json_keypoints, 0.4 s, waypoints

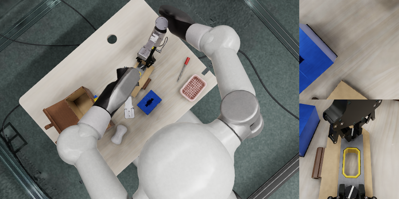R 389 -162 35, -21 73 -65, 96 28 0, 22. L 359 -54 39, 0 0 -100, 60 80 0, 17. Camera 182 -22 1421, 5 -4 -100, -67 -74 0
{"right": {"points": [414.6, -249.9, 112.5, 368.9, -167.9, 34.9, 408.9, -156.2, 34.9]}, "left": {"points": [359.6, -53.8, 159.2, 370.4, -38.7, 39.2, 348.1, -68.8, 39.2]}}

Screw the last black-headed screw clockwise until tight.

{"right": {"points": [414.7, -249.9, 112.6, 369.2, -167.8, 34.9, 408.8, -156.2, 34.9]}, "left": {"points": [358.1, -53.6, 157.9, 374.9, -33.2, 37.9, 341.2, -73.3, 37.8]}}
